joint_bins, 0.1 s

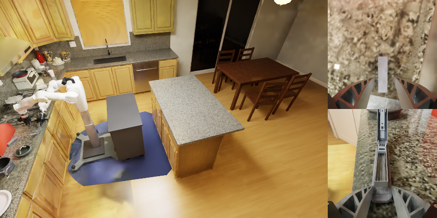R joints -4 -79 -24 -76 83 3 14, 451 257 8, 13 86 -50, 99 -15 0, 27. L joints -26 -76 67 -58 172 51 35, 566 222 23, 11 2 -99, 21 -98 1, 27. Camera -608 2021 1444, -22 -74 -64, -96 28 0

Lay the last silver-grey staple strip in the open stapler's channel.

128 128 128 128 128 128 128 0 128 128 128 128 128 127 128 77
